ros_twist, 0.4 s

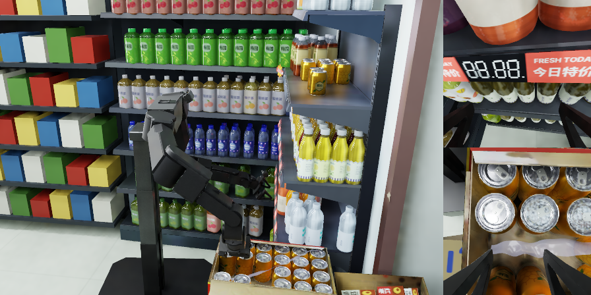R 419 -509 -503, 4 47 -88, 99 -11 -1, 60. L 615 276 -644, 85 9 -51, 0 -98 -18, 99. Base. Camera 402 -1657 324, -3 94 -34, 100 3 0

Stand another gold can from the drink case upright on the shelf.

right_twist: {linear: {x: 0.036, y: 0.003, z: 0.000}, angular: {x: 0.00, y: 0.00, z: 0.00}}
right_gripper: {position: 0.061}
left_twist: {linear: {x: 0.000, y: 0.000, z: 0.000}, angular: {x: 0.00, y: 0.00, z: 0.00}}
left_gripper: {position: 0.099}
cmd_vel: {linear: {x: 0.000, y: 0.000}, angular: {z: 0.000}}
